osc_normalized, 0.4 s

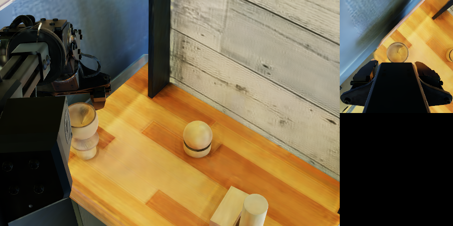R 272 265 145, 22 25 -94, 73 -68 -1, 55. Camera 13 -121 671, 48 41 -78, 66 -75 0

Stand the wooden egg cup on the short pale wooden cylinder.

done
